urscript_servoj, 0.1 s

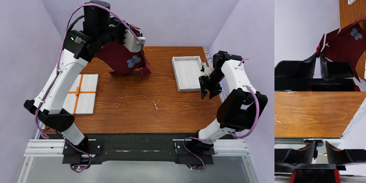R joints -13 96 81 -77 0 -15, 249 -371 147, -2 1 -100, 2 -100 -1, 40. L joints -35 98 124 -46 3 90, 411 69 468, 76 -57 -33, -28 18 -94, 12. Camera -118 20 844, 49 -1 -87, 0 -100 2
servoj([-0.2233, 1.6748, 1.4121, -1.3376, -0.0069, -0.2587]) # right
rq_move(136) # right
servoj([-0.6065, 1.7041, 2.1642, -0.8093, 0.0476, 1.5779]) # left
rq_move(220) # left

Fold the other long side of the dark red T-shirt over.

servoj([-0.6862, 1.6379, 2.0627, -0.8722, -0.0749, 1.5163]) # left
rq_move(255) # left
